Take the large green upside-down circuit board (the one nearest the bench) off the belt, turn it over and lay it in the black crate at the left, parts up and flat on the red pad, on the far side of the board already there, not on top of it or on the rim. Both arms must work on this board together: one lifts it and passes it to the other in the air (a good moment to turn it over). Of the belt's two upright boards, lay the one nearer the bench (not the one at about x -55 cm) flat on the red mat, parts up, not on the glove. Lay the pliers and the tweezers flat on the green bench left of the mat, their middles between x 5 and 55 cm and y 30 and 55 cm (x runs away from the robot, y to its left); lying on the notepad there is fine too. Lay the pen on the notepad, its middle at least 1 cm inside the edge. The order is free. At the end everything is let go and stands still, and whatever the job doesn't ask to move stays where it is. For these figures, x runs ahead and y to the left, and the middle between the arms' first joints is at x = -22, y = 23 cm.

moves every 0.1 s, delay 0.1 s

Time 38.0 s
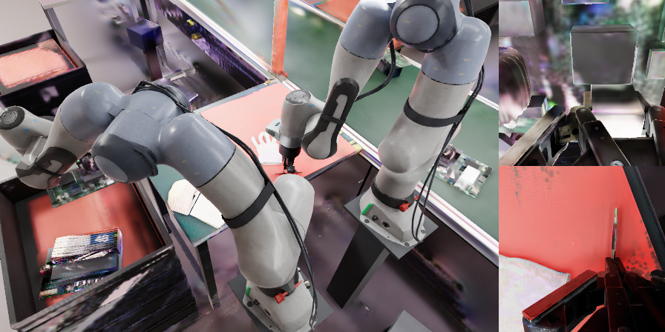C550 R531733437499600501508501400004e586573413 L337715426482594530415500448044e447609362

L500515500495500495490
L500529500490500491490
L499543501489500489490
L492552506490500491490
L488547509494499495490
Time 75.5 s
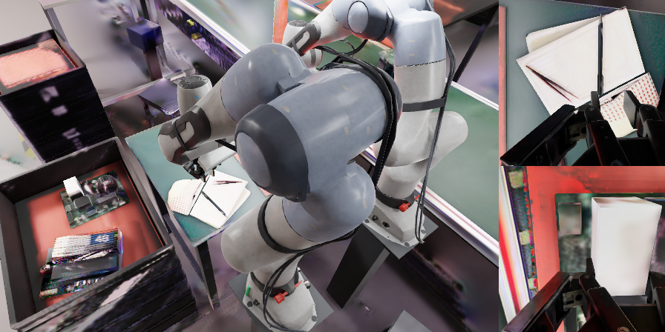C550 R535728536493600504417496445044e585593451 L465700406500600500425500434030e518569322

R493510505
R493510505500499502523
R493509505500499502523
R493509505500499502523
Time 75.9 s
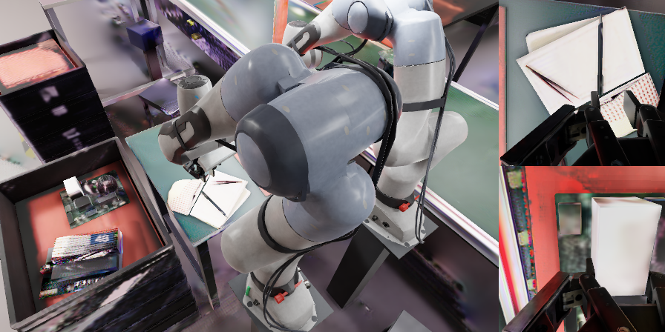C550 R535728537492600505416496445050e585593451 L465700406500600500425500434030e518569322

R495510503499498501516
R500515498
R503517496498499499500
R503516496
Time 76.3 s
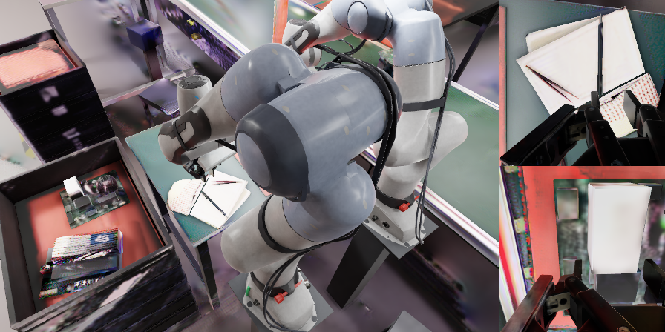C550 R533728538490599505417494444066e584593452 L465700406500600500425500434030e518569322

R502511498
R501505501
R500500503
R500497503
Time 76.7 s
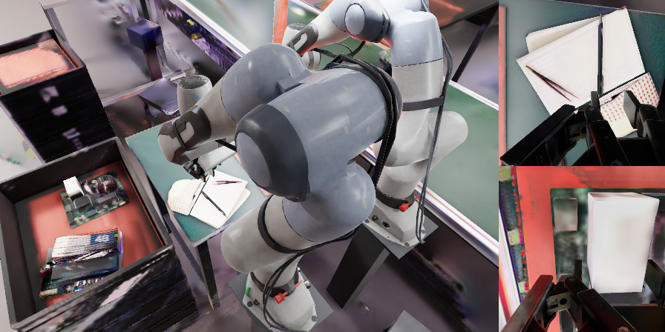C550 R534731537490599503417494444066e584595453 L465700406500600500425500434030e518569322

R501497502
R501476500
R502456499
R502435497
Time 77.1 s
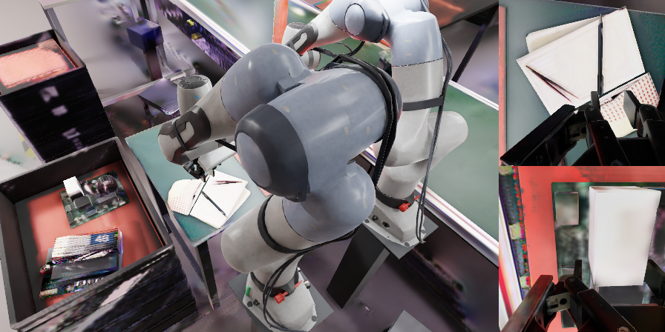C550 R533729538490599504417494444066e584593451 L465700406500600500425500434030e518569322

R503419495
R505413491
R506414488
R506440487
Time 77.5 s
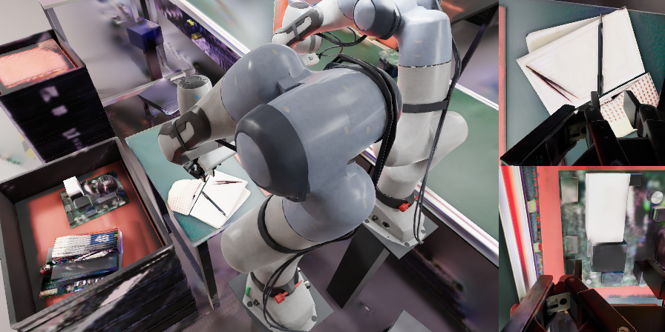C550 R532707541490599506417495444066e587587445 L465700406500600500425500434030e518569322

R506466487
R506488488497500499500
R505500489497500499500
R505502489497500499500
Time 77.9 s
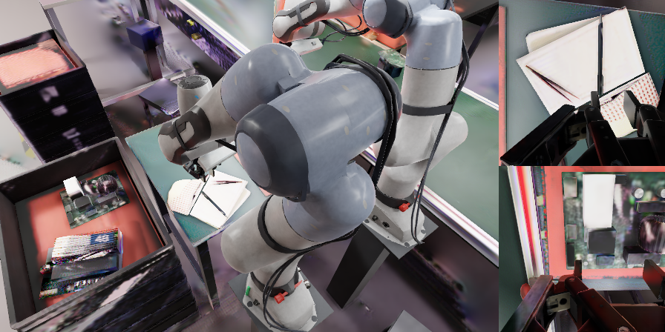C550 R533698540490599506418495444066e589583440 L465700406500600500425500434030e518569322

R505501490
R504500492
R503498494
R502497496
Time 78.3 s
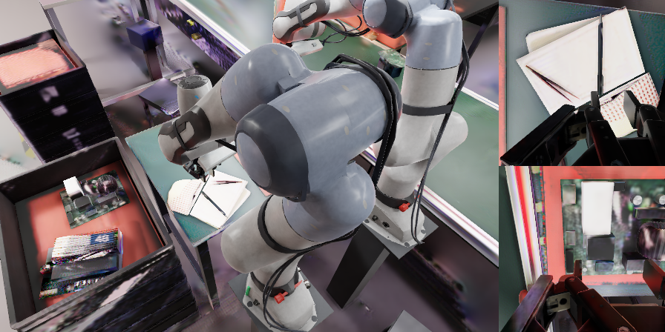C550 R533699538491599504417494444066e589583440 L465700406500600500425500434030e518569322

R502496497
R502496498
R502496498
R502497498
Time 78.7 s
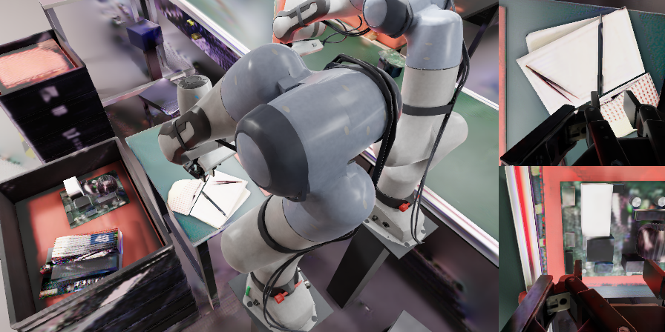C550 R533699538491599503417494444066e589582440 L465700406500600500425500434030e518569322

R501499499
hold
hold
hold
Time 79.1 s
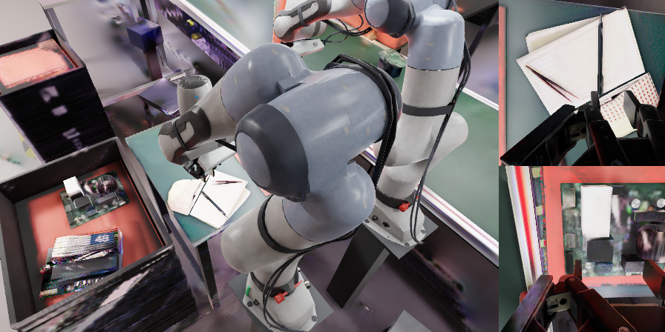C550 R534698537490599503417494444066e590582439 L465700406500600500425500434030e518569322

hold
hold
hold
hold
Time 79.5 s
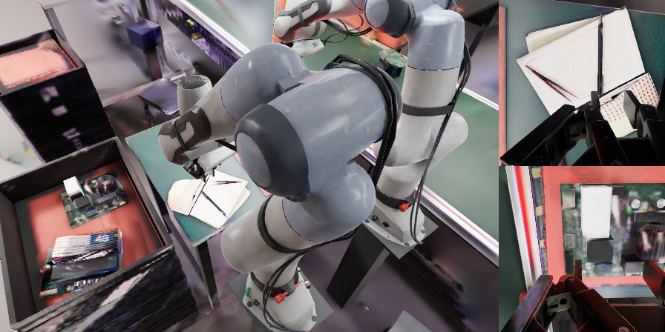C550 R534698537490599503417494444066e590582439 L465700406500600500425500434030e518569322

hold
hold
hold
hold
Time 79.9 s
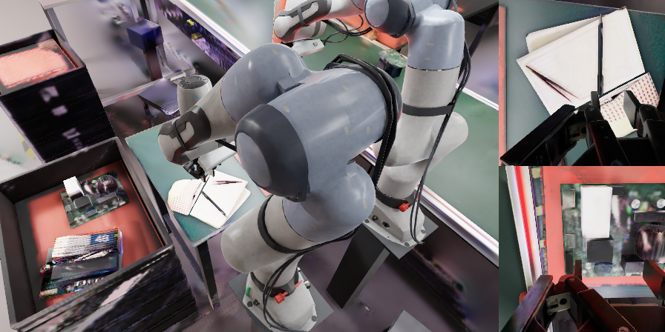C550 R534698537490599503417494444066e590582439 L465700406500600500425500434030e518569322

hold
hold
hold
hold
